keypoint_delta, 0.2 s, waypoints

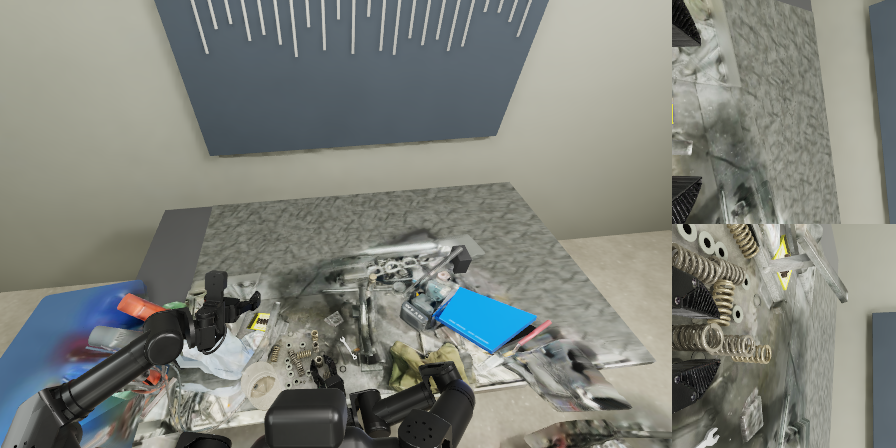R -82 1172 442, -39 29 88, 91 0 40, 36. L -322 850 542, 5 58 81, 100 3 -9, 105. Camera 1214, -1 71 70, 100 2 0

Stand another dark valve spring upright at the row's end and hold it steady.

R503498494497500498505500502
